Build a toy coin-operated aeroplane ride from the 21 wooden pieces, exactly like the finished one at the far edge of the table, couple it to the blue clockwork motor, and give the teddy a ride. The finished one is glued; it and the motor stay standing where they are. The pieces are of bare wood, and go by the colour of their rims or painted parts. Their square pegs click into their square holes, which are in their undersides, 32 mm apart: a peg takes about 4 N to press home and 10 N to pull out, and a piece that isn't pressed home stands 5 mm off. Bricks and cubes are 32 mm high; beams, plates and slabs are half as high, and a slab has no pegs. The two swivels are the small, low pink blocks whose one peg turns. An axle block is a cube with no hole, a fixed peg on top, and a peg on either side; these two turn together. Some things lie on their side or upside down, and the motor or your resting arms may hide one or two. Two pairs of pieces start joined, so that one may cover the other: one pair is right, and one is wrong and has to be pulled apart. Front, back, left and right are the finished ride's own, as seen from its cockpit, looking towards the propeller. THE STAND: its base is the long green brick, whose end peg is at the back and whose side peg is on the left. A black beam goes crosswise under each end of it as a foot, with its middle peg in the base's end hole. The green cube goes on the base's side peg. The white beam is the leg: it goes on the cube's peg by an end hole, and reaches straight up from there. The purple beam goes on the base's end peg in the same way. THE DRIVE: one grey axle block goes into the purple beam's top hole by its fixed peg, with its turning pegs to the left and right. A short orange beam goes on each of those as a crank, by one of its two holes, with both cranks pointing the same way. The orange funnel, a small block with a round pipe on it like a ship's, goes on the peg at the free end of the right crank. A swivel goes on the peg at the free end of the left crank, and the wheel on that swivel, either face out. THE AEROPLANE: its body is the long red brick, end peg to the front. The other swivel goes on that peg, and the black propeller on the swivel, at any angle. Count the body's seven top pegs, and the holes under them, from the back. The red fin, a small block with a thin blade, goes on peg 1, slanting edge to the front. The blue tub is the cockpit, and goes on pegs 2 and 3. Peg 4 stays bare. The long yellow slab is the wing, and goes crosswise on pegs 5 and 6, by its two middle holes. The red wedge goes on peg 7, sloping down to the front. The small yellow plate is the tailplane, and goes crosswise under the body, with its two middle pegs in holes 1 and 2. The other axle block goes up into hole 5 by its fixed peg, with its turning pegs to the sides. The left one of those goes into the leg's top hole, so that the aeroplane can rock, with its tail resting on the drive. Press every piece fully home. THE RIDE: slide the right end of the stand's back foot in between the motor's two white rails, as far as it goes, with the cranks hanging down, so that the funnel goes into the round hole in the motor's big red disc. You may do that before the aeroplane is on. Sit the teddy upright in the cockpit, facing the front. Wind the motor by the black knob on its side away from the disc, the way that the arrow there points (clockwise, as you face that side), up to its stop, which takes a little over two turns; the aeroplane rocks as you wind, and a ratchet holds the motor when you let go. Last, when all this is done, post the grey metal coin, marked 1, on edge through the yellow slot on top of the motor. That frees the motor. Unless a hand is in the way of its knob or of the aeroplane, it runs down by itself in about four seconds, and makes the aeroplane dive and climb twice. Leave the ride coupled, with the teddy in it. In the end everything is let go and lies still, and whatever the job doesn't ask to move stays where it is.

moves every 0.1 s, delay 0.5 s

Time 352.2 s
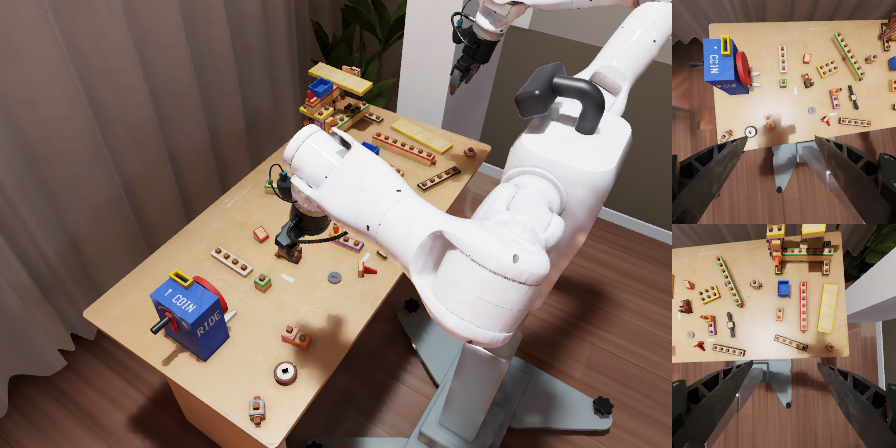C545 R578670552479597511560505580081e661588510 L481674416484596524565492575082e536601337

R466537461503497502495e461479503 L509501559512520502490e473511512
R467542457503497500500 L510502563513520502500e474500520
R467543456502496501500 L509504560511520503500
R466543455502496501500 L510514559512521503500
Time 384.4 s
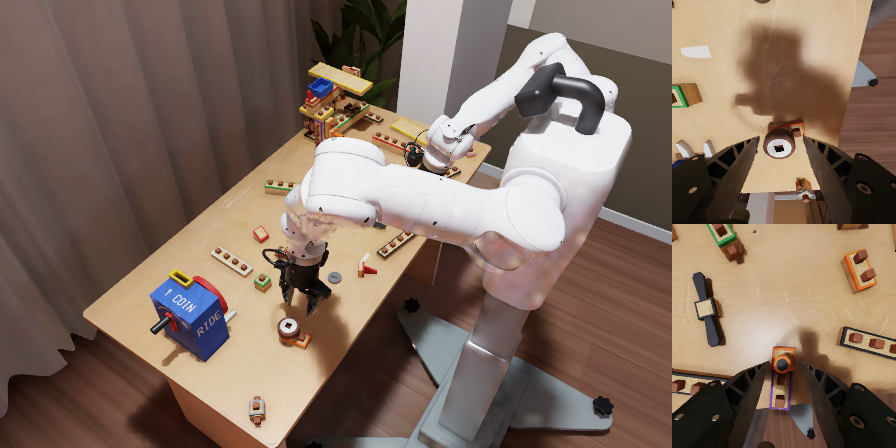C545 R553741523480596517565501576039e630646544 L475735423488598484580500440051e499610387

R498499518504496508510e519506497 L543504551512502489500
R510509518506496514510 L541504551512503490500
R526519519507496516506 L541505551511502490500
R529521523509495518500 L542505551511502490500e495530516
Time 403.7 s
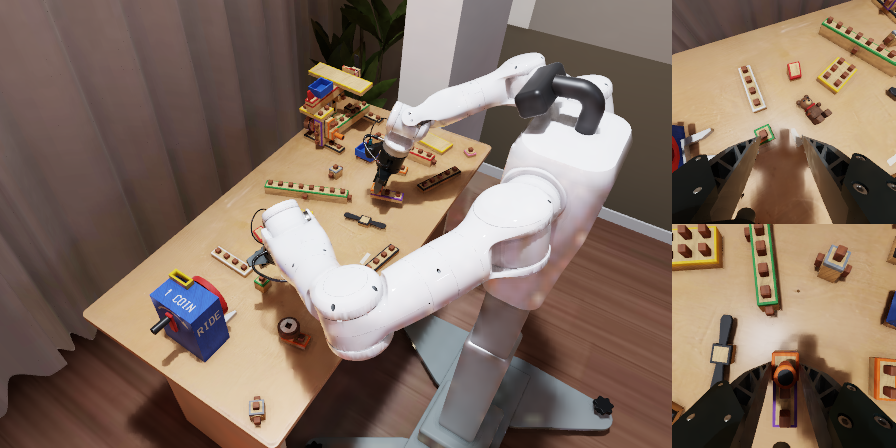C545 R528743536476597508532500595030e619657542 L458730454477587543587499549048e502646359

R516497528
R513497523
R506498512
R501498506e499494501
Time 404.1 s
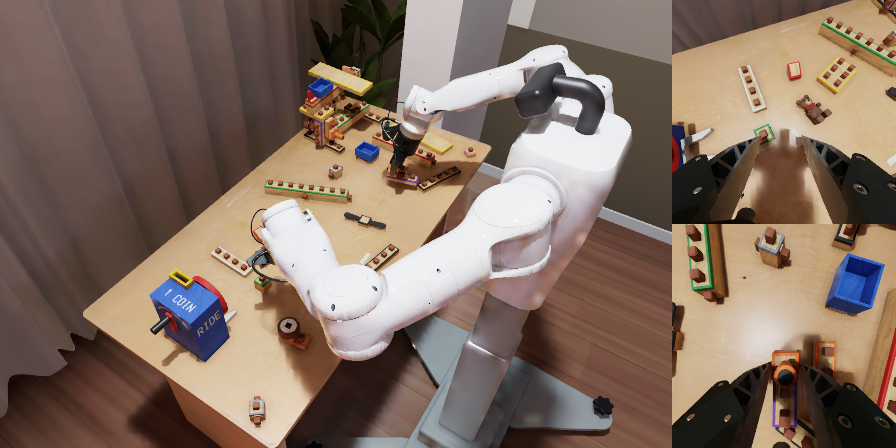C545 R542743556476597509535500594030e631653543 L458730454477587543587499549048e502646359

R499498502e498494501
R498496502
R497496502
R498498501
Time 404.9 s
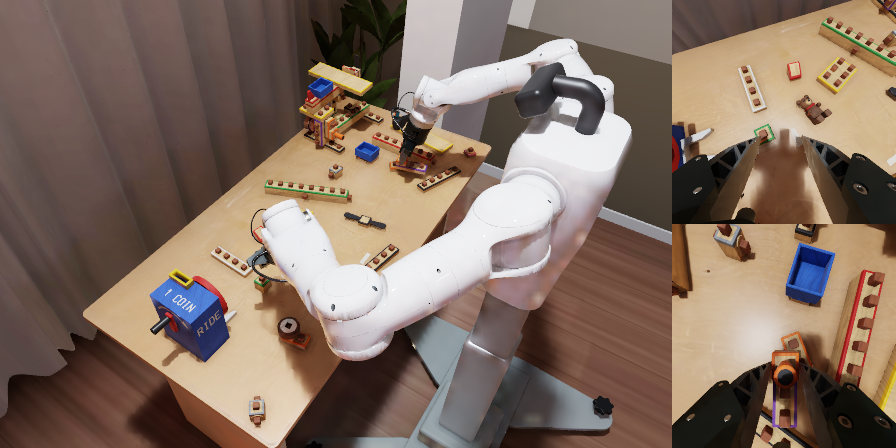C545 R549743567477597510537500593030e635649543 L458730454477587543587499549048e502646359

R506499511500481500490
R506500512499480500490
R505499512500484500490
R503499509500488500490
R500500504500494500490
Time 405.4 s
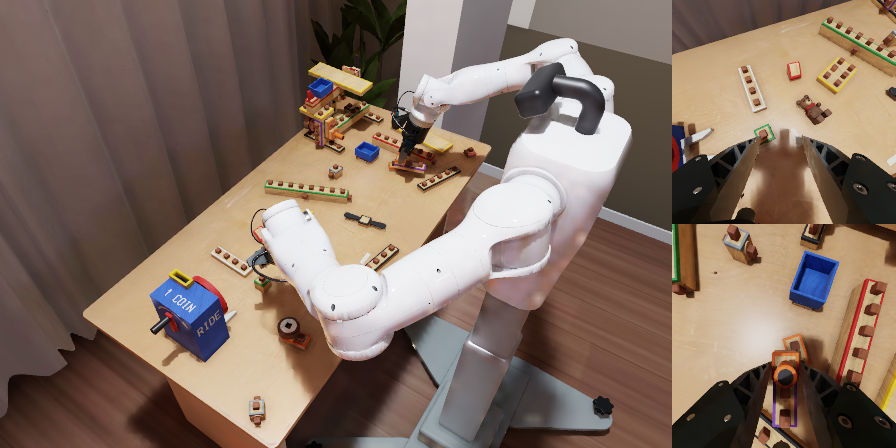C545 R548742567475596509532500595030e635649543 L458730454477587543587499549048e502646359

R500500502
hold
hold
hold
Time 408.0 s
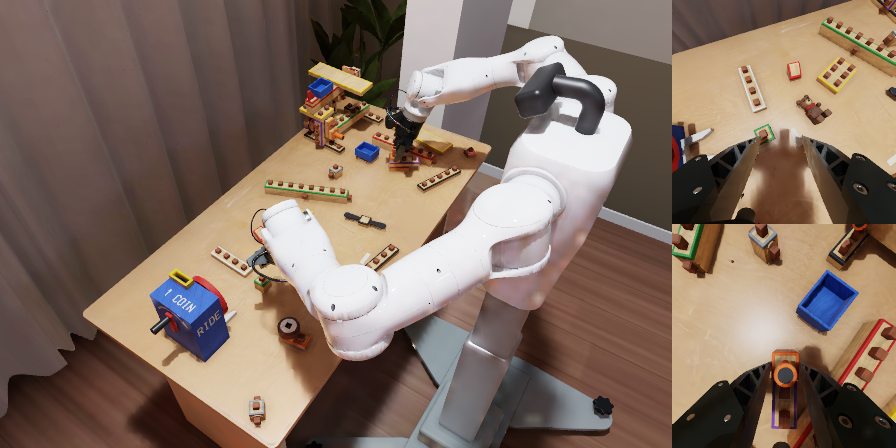C545 R543744572473596500500500600030e627648544 L458730454477587543587499549049e502646359

R500503500
R500504500
R500505500e495496501
R500505500e495496501
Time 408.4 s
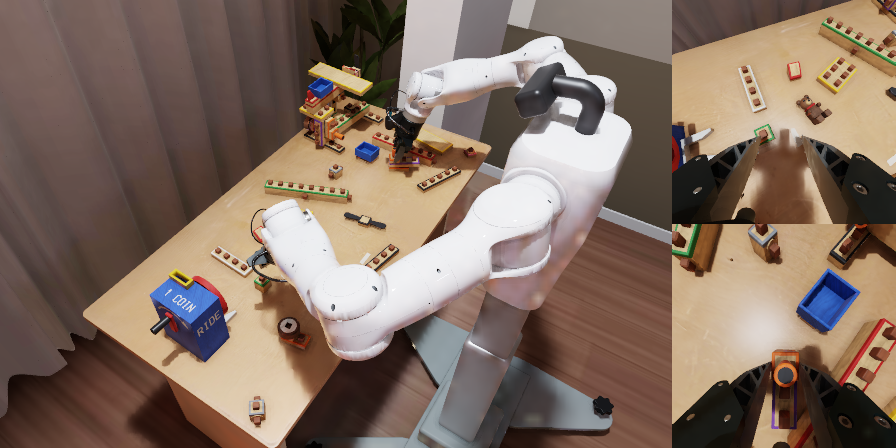C545 R543745572473596500500500600030e627648544 L458730454477587543587499549049e502646359

R501505500
R501504500
R501504500
R501504500
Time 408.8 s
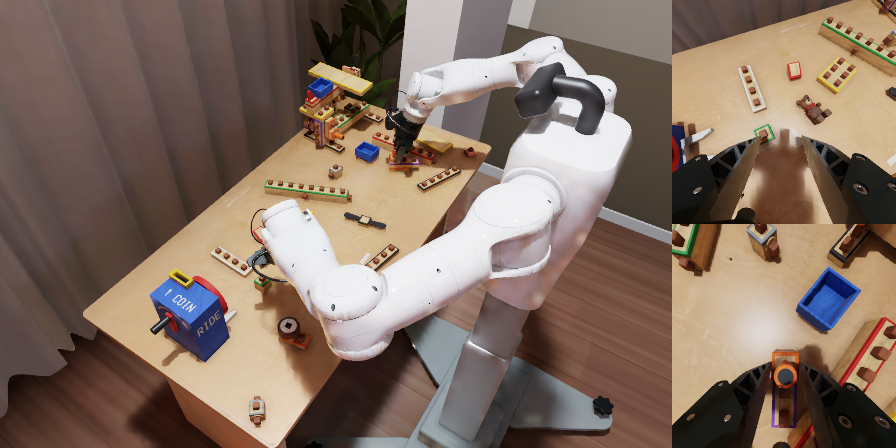C545 R543745572473596500501500600030e627648544 L458730454477587543587499549049e502646359

R501504500
R501504499
R501504499
R502504500
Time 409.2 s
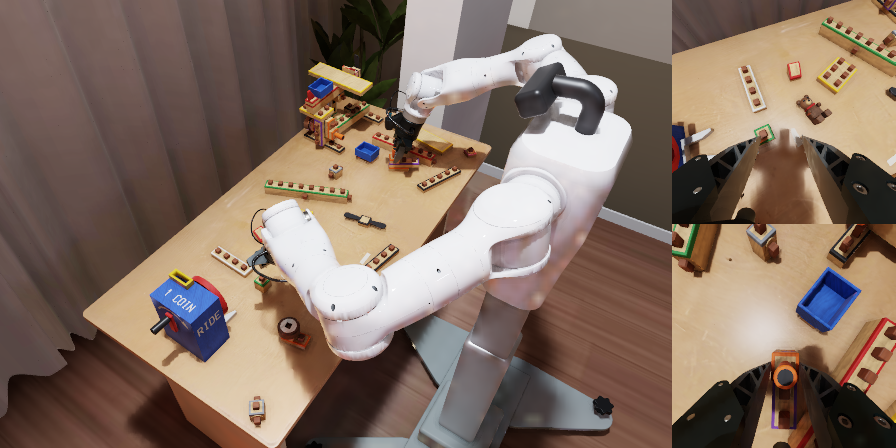C545 R543745572473596500501500600030e626647545 L458730454477587543587499549049e502646359

R502504500
R501504499
R501504499
R502504500
R501502500
R501500500
R501496500
R501493500
R500494500
R497495501
R496495501
R496495501
R496495501
R496495501
R497496501
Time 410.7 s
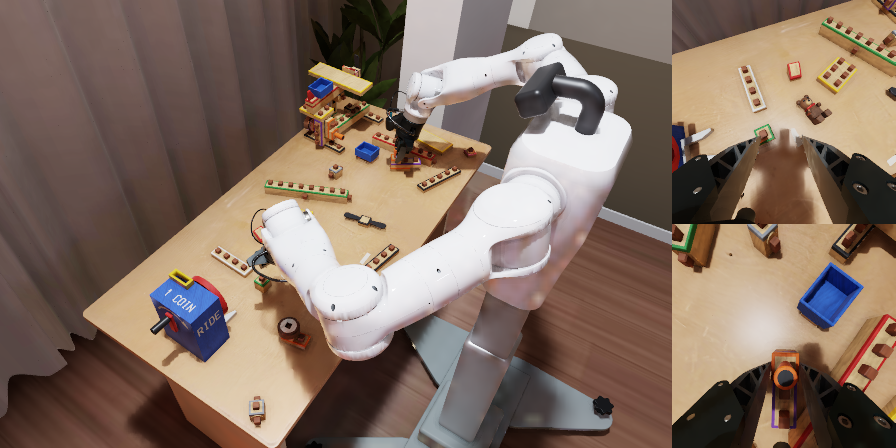C545 R544745572475597500500500600030e626647545 L458730454477587543587499549049e502646359

R498497501
R499498501
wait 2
R507497500
R514495500
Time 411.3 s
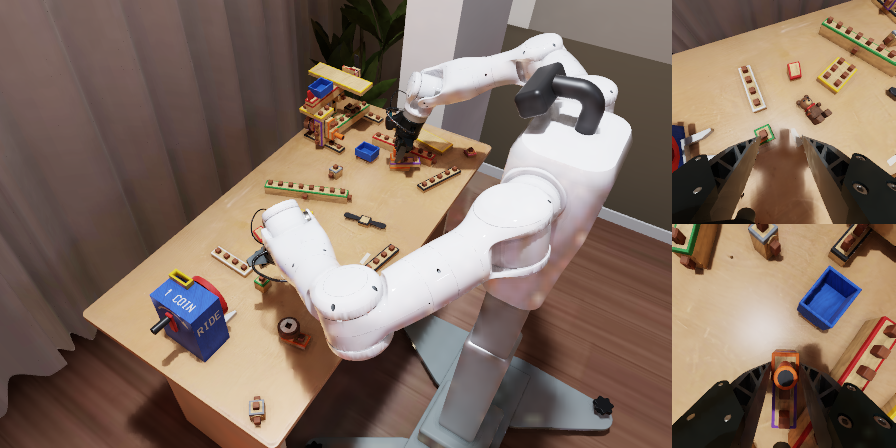C545 R544744572474597500500500600030e626646545 L458730454477587543587499549049e502646359

R517495501
R515496500
R509498500
R504500500
R502501499
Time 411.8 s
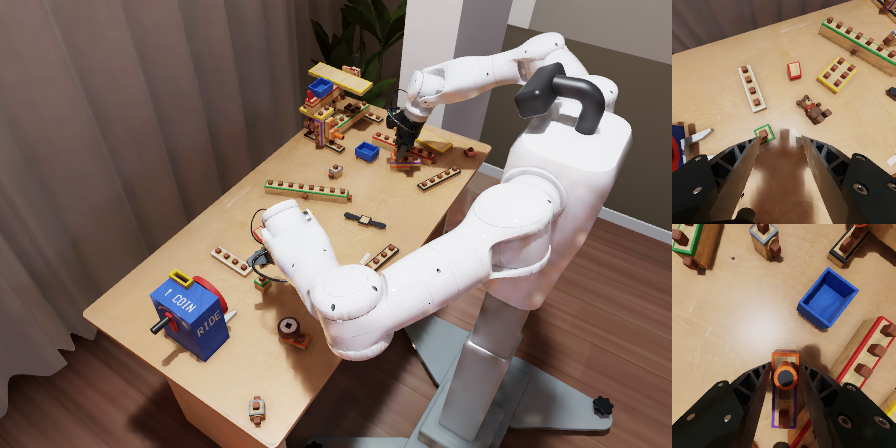C545 R545743572474596500500500600030e628646545 L458730454477587543587499549049e502646359

R502501499
R501502500
R501501500
hold
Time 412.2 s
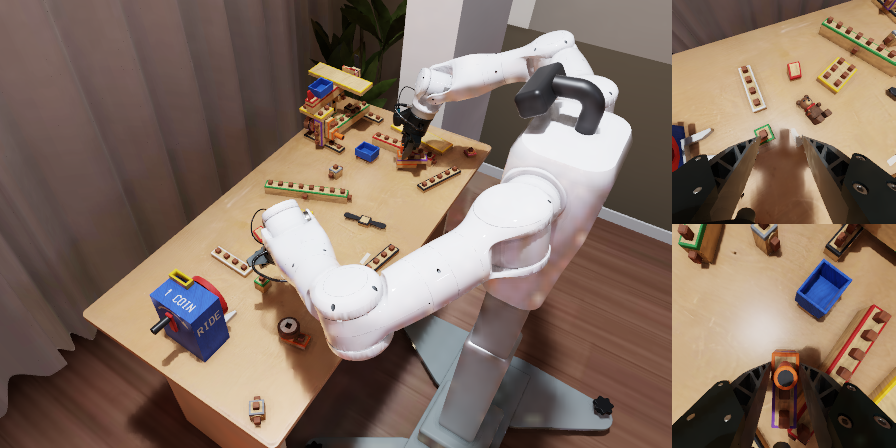C545 R549741572473596500500500600030e633645544 L458730454477587543587499549049e502646359

hold
hold
R492511493
R484522487
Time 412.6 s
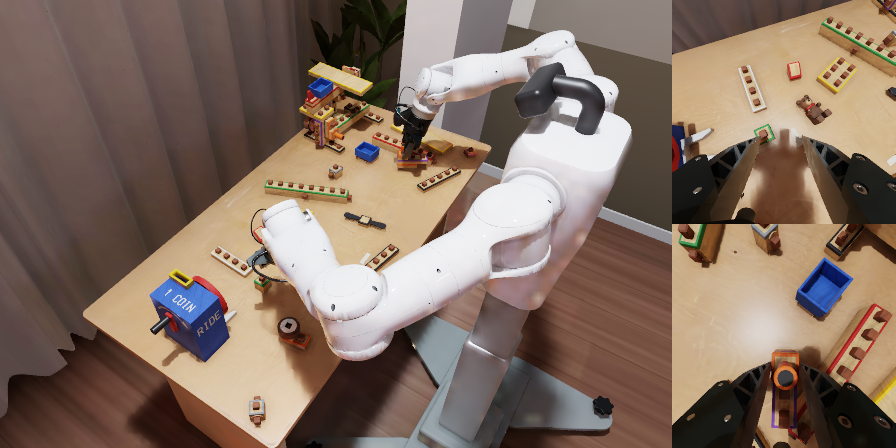C545 R550742572474596500500500600030e632645544 L458730454477587543587499549049e502646359

R486527487
R493525493
R500500500
R500500500500500500469
R499493504501501502470
R499498503501501501470
R499497501
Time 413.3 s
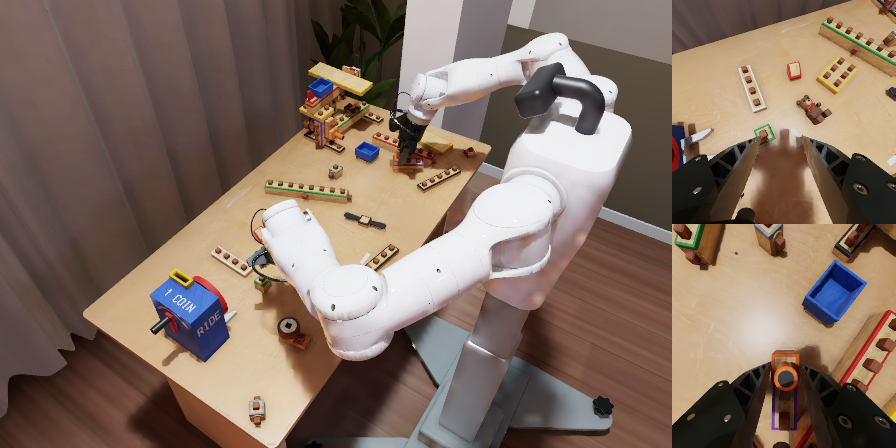C545 R546745571472596501501499600031e630646545 L458730454477587543587499549049e502646359

R498498501
R499498501
R499498501
R499494501
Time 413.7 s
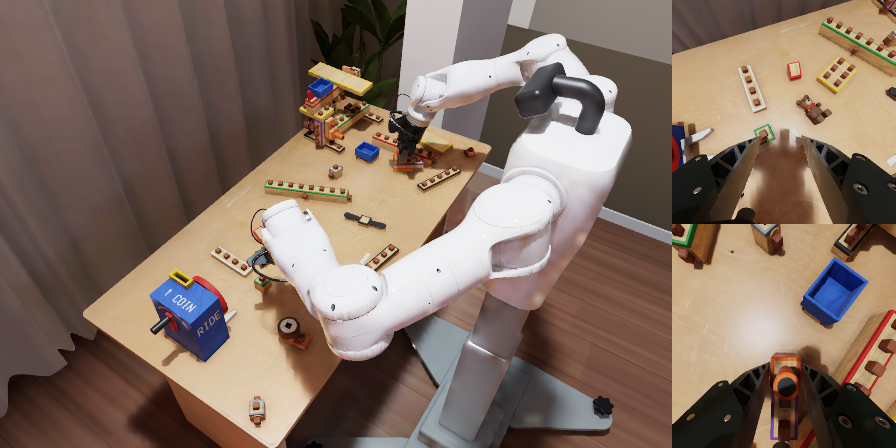C545 R546746571472596501501499600030e629647545 L458730454477587543587499549049e502646359

R499491501
R499489501
R499489500
R499488500
R499488500
R499492501
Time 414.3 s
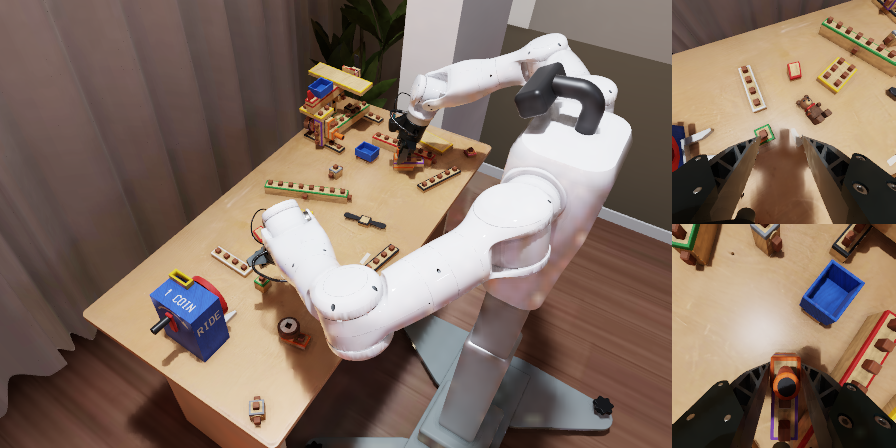C545 R546745571472596502501499600030e630646545 L458730454477587543587499549049e502646359

R499497500
hold
hold
hold
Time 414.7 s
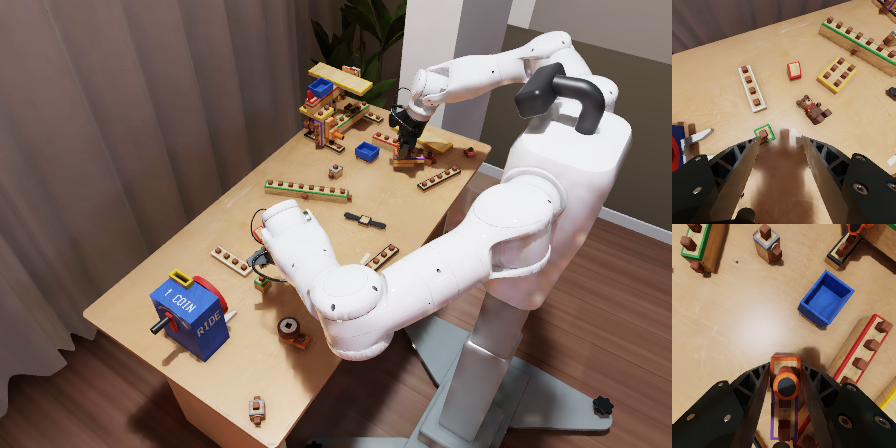C545 R546741571472596502502499600030e631645545 L458730454477587543587499549049e502646359

hold
R499488500 L507497506507505500531
R498477500 L514493513513511501531
R488474488492502504490 L521493513517514501518
R480479475484503506490 L525492516519516501500
R475485466478504506490 L526494515519517501500
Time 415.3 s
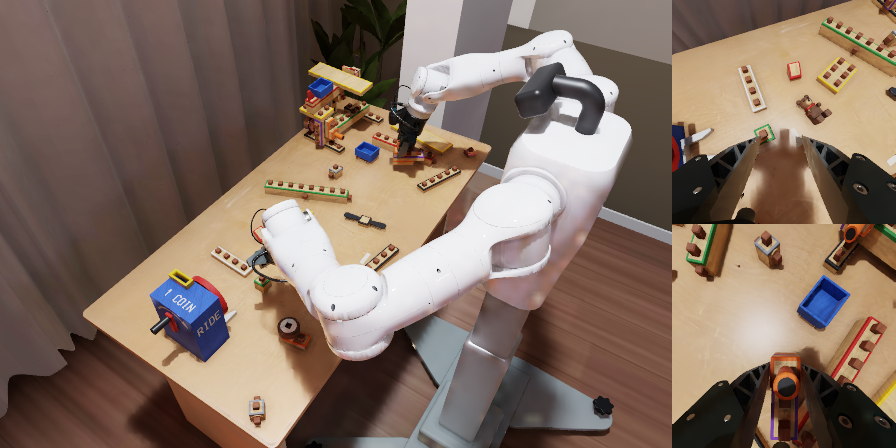C545 R545739571472596502501498600030e631645545 L458730454477587543587499549049e502646359

R471487460475505507490 L526493517520517501500
R470489457474506507490 L524494516520516501500
R471491457474505506490 L524495515519516502500
R470491457474505506490 L525495517519517502500
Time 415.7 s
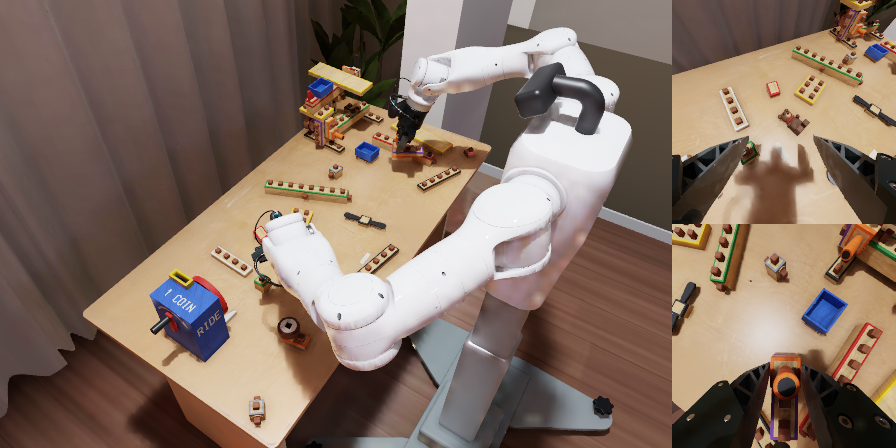C545 R543732567470595494503507600030e632643545 L464726461484575564594492533078e505646354

R470492456474505507490 L525494518520517501500
R471492456473505507490 L524494518520517501500
R472493456473505506490e481515497 L524494518520517501500e496528524
R471493455474505506490e481517495 L521493518519515501500e497529527
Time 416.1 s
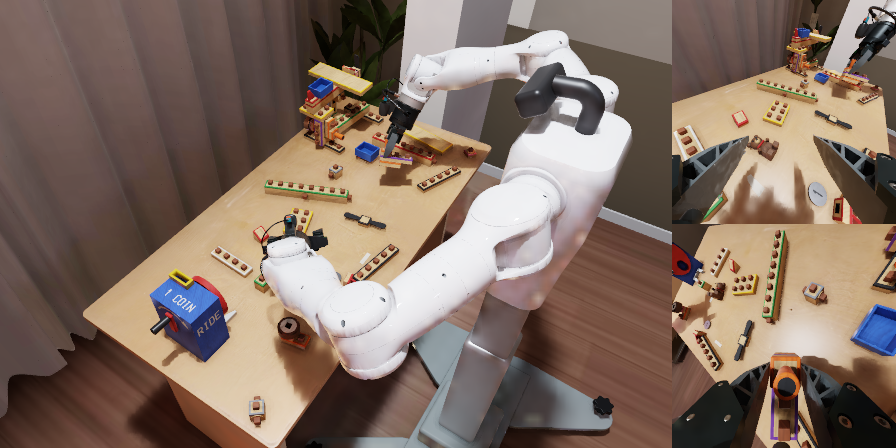C545 R533726552460586468508538592030e628645545 L473721468499555584599489508078e506648352

R472494455474504506490 L520494517518514501500
R472494454473505507490 L516496514514511501500
R471493455473505507490 L512497513511509501500
R475495458476504505490 L506498507505504500500
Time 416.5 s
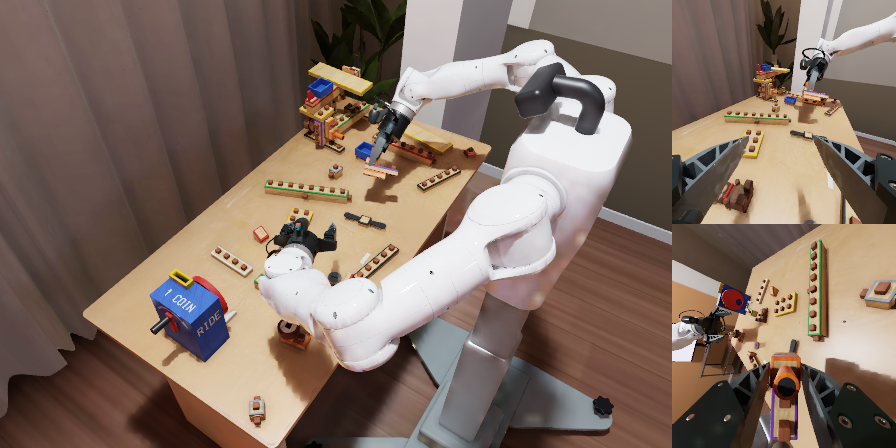C545 R518720533447559440508575566030e620651544 L485717476525524594597495476078e503655360

R478495463480504505490 L500500503
R483496472484503504490
R487497478487502503490
R493499489494501502490
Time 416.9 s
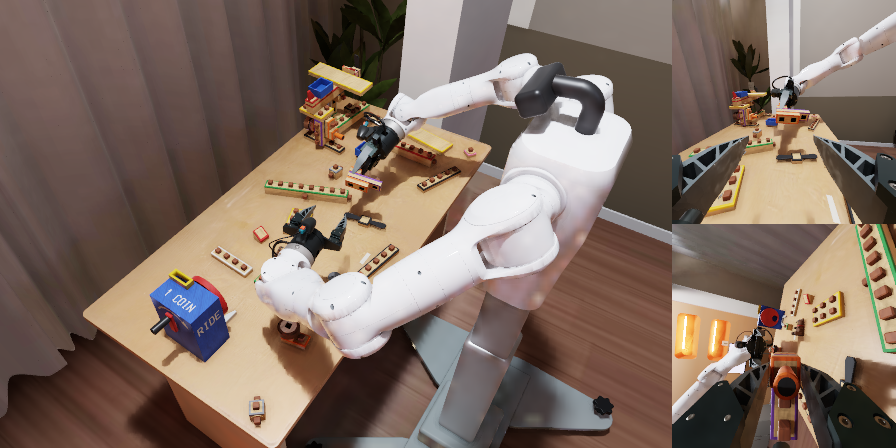C545 R506715515437527427503594533030e613659541 L493714482543503590590504457078e502664370

R498501495
hold
hold
hold
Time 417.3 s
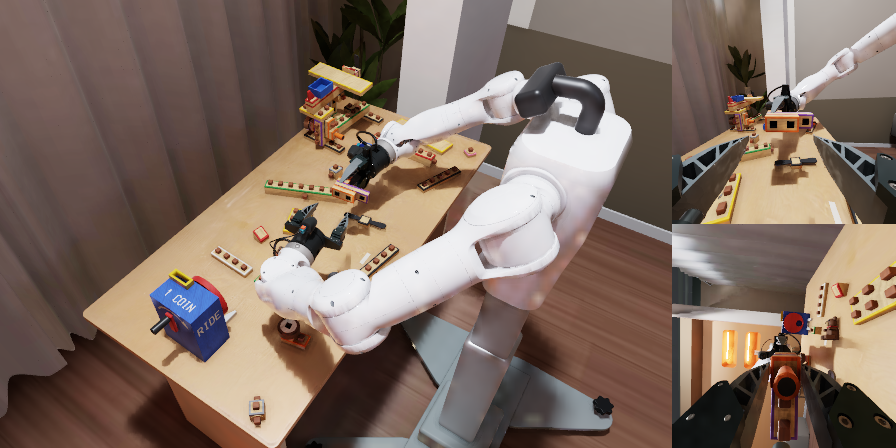C545 R498712503432503427497600507030e608668537 L494714483544500590589505456078e502666373

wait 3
L504499508
L507498515
L511496519
L512496519501502500500
L512498518
L510500517
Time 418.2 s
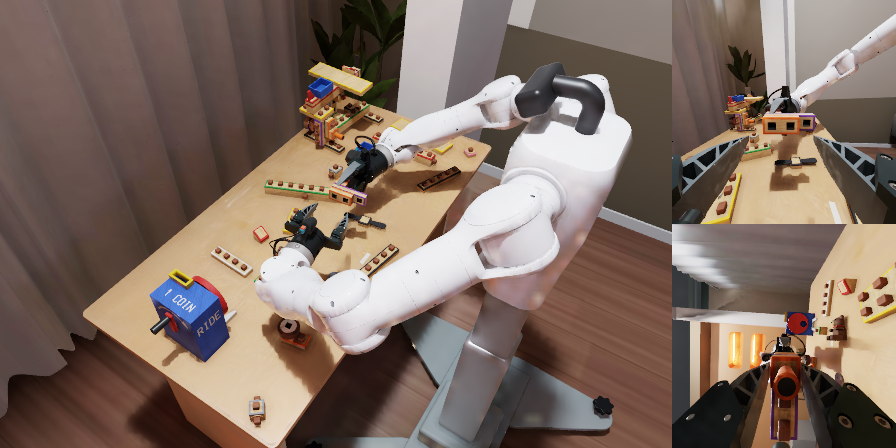C545 R497712501432500427496600504030e606670536 L493714483544500590590505456078e502666373

L508501513
L507501511
L505500507
L503500504
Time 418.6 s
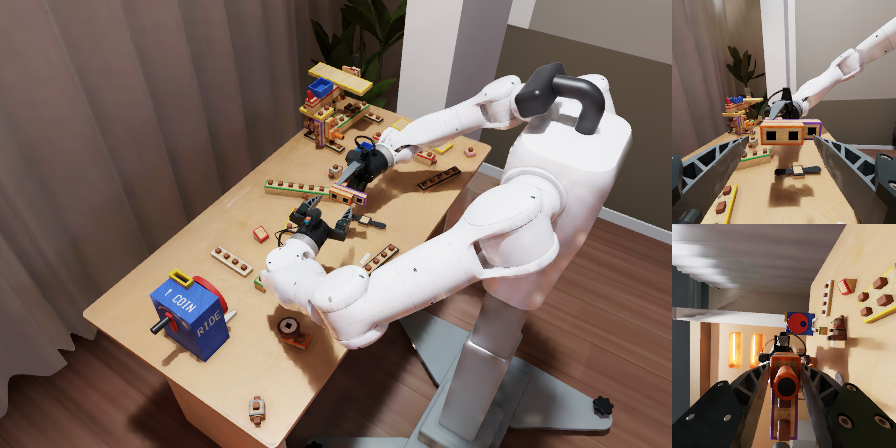C545 R497712501432500427496600504030e606670536 L497712490544499590589505456078e502667376

L502500501500500500460
L502501501500500500460
L502501500500500500460
L501501500500500500460
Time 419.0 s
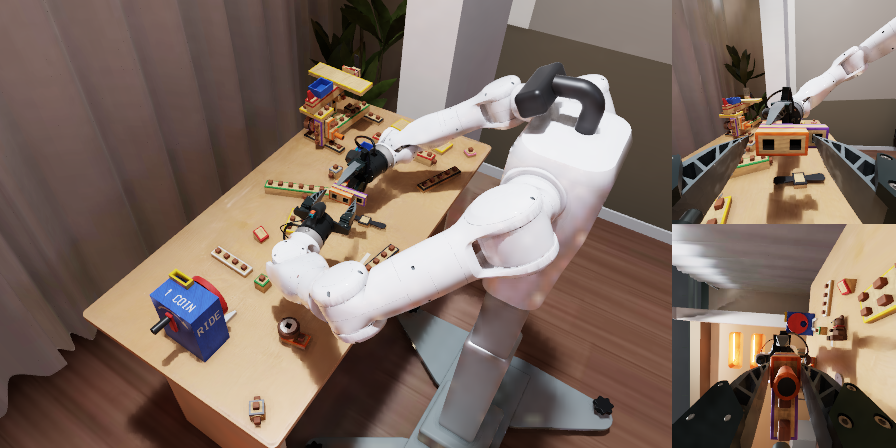C545 R497712501432500427496600504030e606670536 L499712495545499589589505455078e502668379

L501501500500500500460
L500500500500500500460
hold
hold
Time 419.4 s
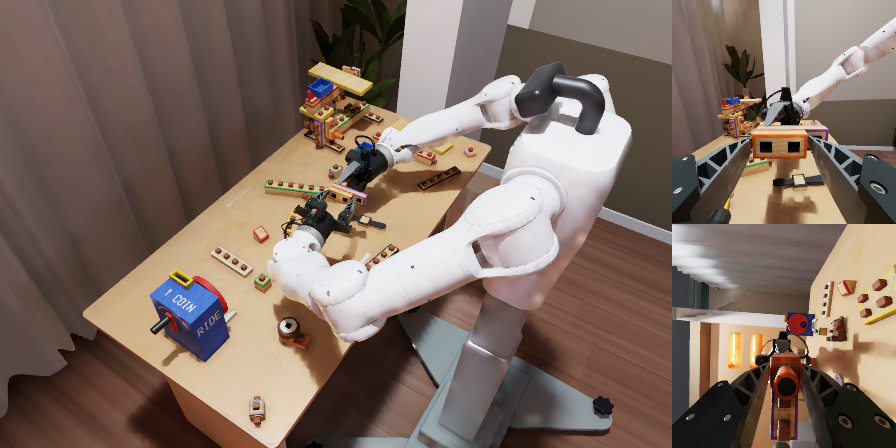C545 R497712501431500427496600504030e606670536 L500712496545499589589505455063e502668380

hold
hold
R500500500500500500514
R500500500500500500512
R500499500500500500510
R499500500
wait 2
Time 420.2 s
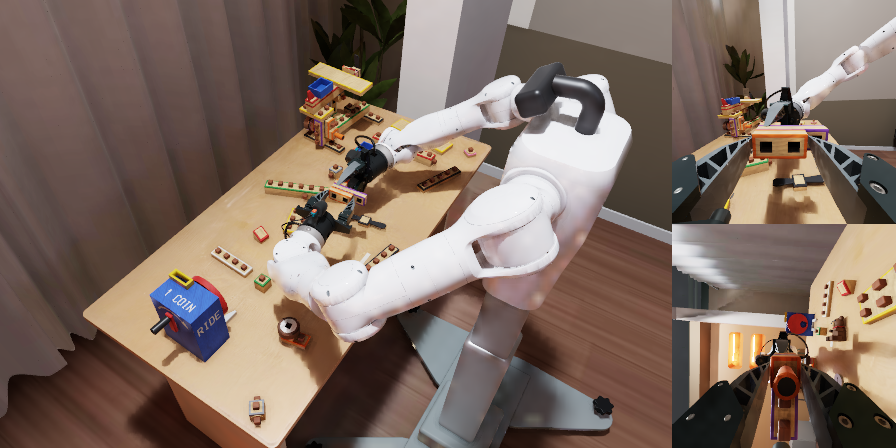C545 R497712501432500427496600504031e606670536 L500712496545499589589505455062e502668380

R502499505
R504498508
R505499508
R504499506
R503500504500500500460
R502500502500500500460
R500499501500500501470
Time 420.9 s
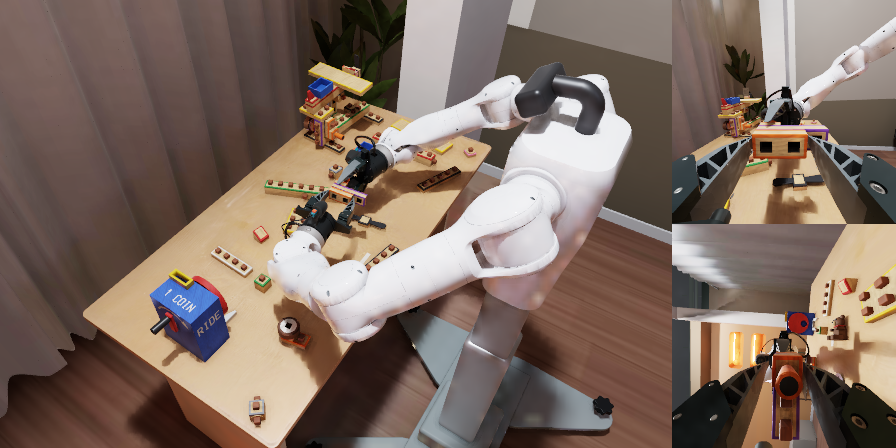C545 R497712501432500427496600503041e607670536 L500712496545499589589505455062e502668380

R500499501500500501470
R500499501499500500470
hold
hold
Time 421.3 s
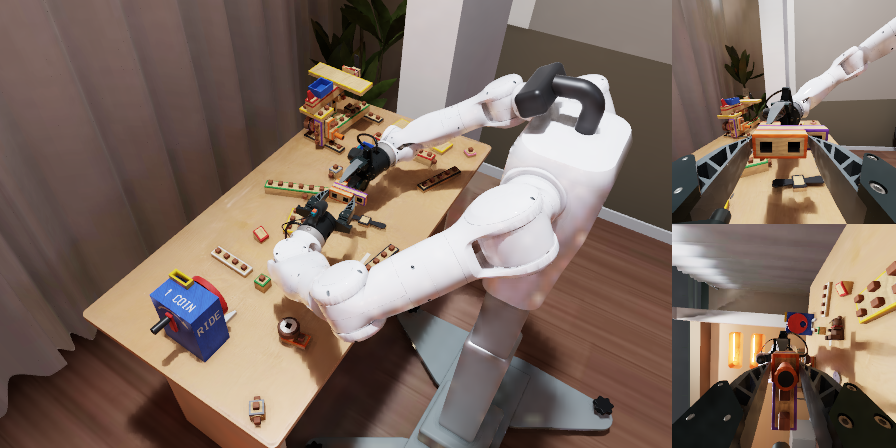C545 R499712503432500427496600504030e608669536 L500712496545499589589505455062e502668380

hold
hold
R501498502
R501497504
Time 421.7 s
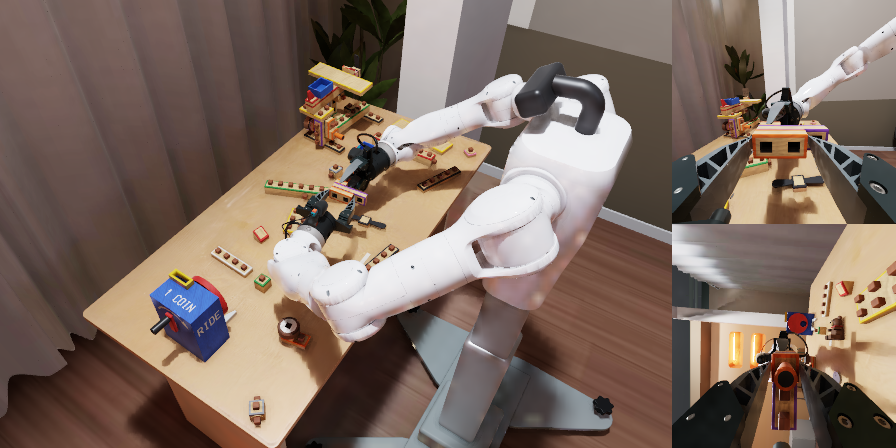C545 R499712503432500427496600504030e607669536 L500712496545499589589505455062e502668380

R502498506
R502498508
R503498509 L499501499
R503499511 L498502499
R504499514 L497502499
R504500516 L496502498
R504500517 L495503497
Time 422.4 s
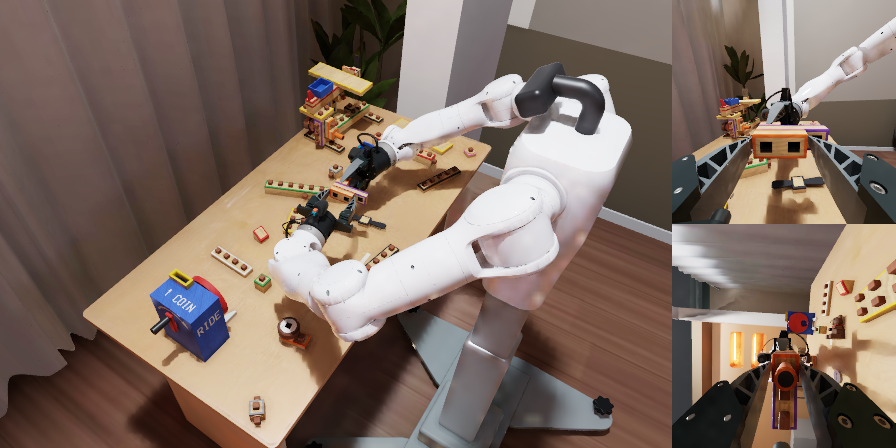C545 R499712503432499426496600503030e607669536 L501712496545499589589505455062e502668380

R503500518e500492504 L494503497
R503500519e499492504 L493503496
R503501520502503500490 L492503496
R503501510
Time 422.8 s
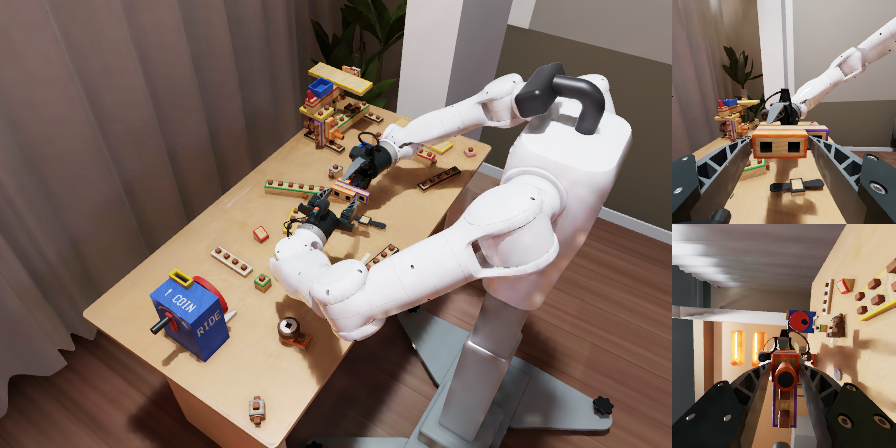C545 R501711504433499425496600502030e608669536 L502711497546498589589505454062e502668380

R503503503 L504499501
R502503502 L503499501
R501503500 L502500501
R501503500
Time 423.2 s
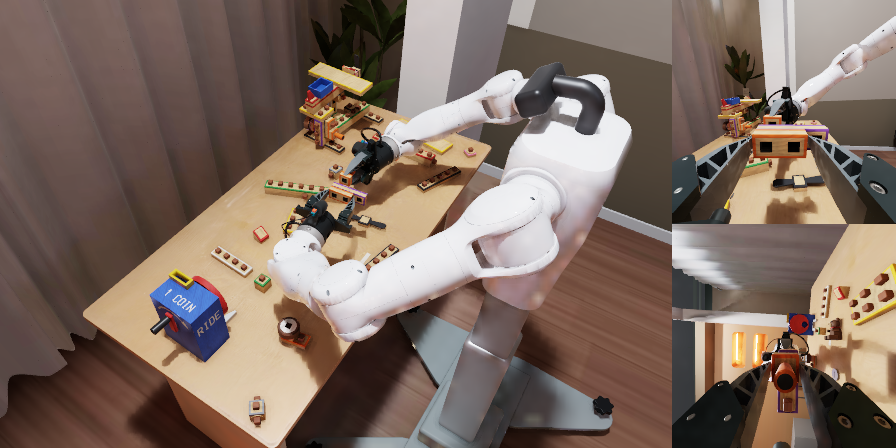C545 R502711510432498427495600502030e608667537 L499712496544499590589505456062e502668380

R501502499
R501502499
hold
hold
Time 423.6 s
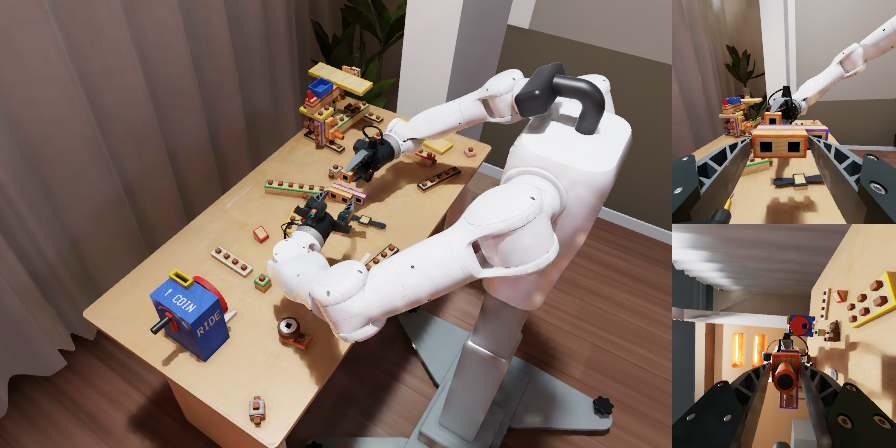C545 R502711511431498427495600502030e608667538 L500712496544499590589505456062e502668380

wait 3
R505507510508500496490
R511513520515500491490
R516516531521500488490
R518519533524500487490
R518519533525500487490
R518518532525500487490
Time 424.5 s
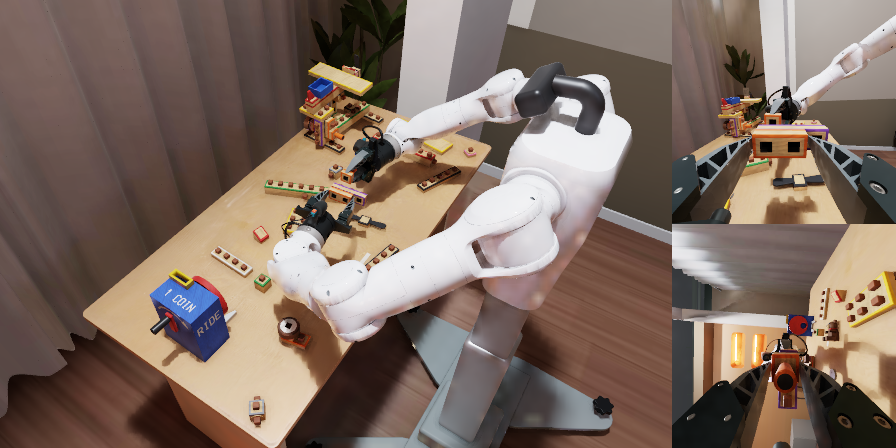C545 R503712512432501427497600505030e609666538 L500712496545499589589505455062e502668380

R518518532524500487490
R519519532524500487490
R519520532525500487490
R518519530524500487490
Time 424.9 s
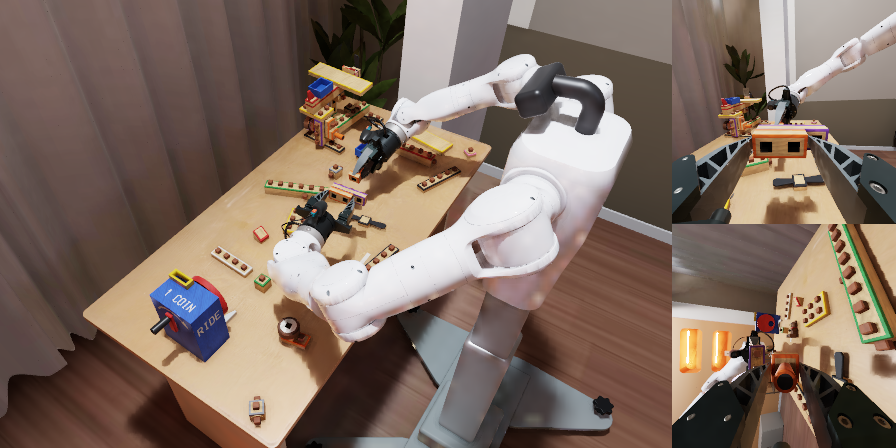C545 R510721523435536433515592535030e615658542 L500712496545499589589505455062e502668380

R517519530524500486490
R517520530524500486490
R517520528523499487490
R516521525523499487490
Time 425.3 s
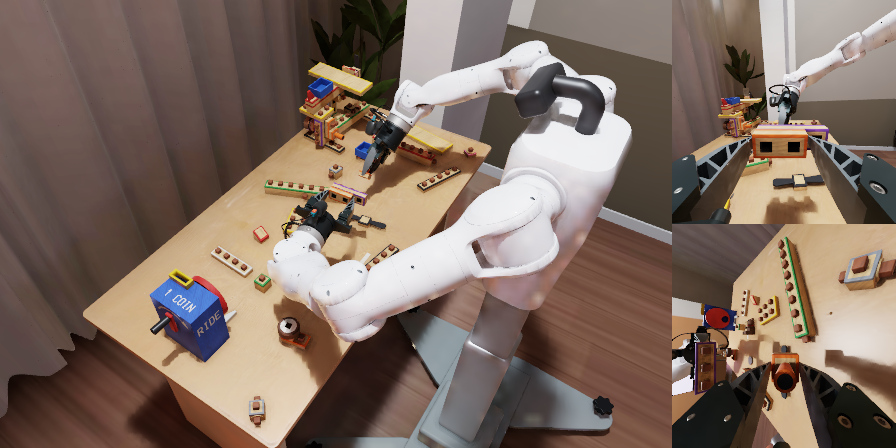C545 R518731536446570452532569565030e619651544 L500712496545499589589505455062e502668380

R512519520519499489490
R509515513515499491490e486497499
R505516508509499495490e487499499
R502517503504499498490
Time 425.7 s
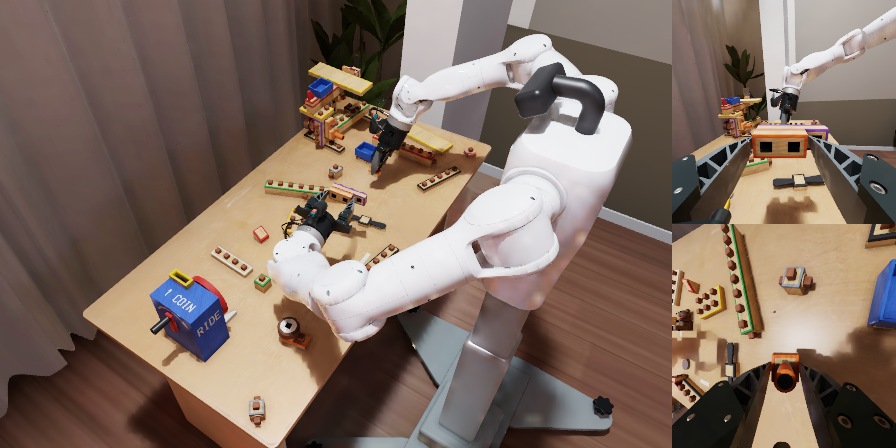C545 R526740550464591482543534584030e619647545 L500712496545499589589505455062e502668380

R500512502
R501508499
R499504499
R500503499
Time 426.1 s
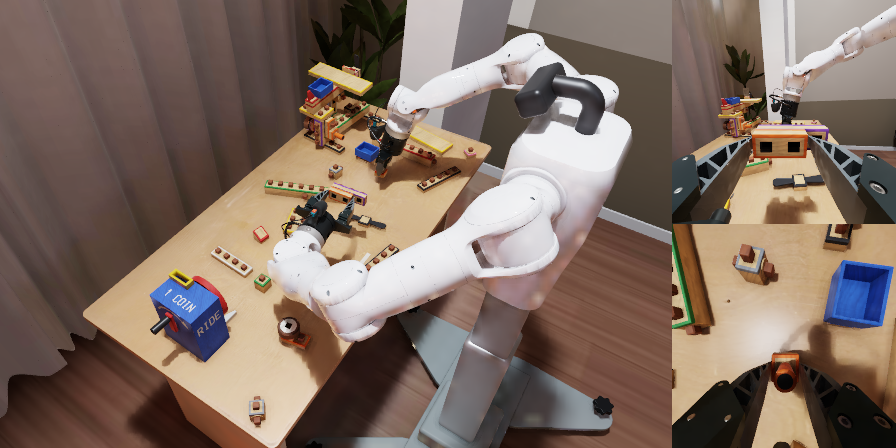C545 R532748559478597506545505589030e615647545 L500712496545499589589505455062e502668380

R500502499500500500520
R499501499500500500520
R499501499500500500517
hold
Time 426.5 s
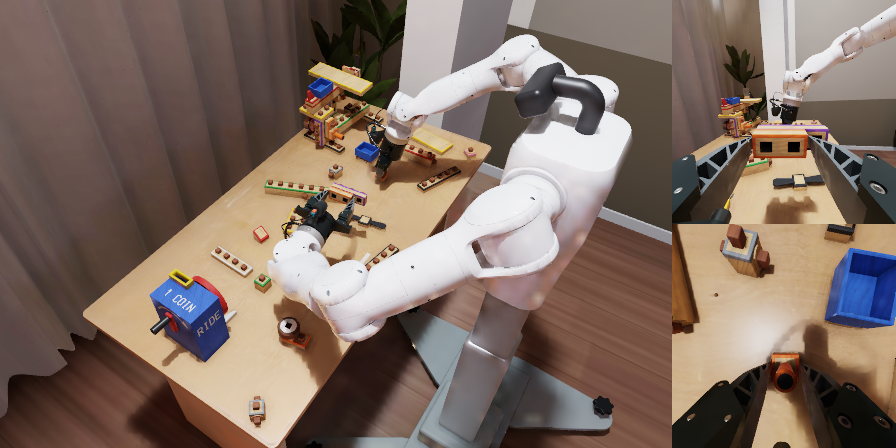C545 R532752560479597509545502589030e613648544 L500712496545499589589505455062e502668380

hold
hold
hold
R502490499
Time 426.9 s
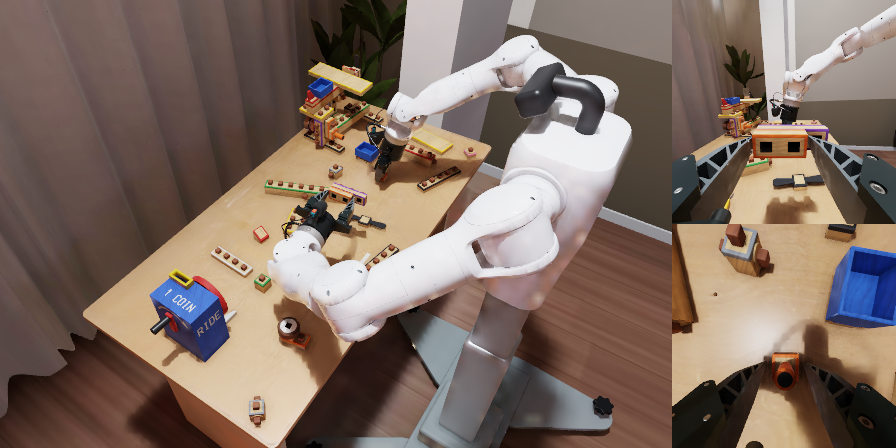C545 R532752560479597509545502589047e613648544 L500712496545499589589505455062e502668380

R505480498
R503470496496500503500
R500465494492500505500
R496461489484500509500
R492459485479500513500
R491459485478501514500
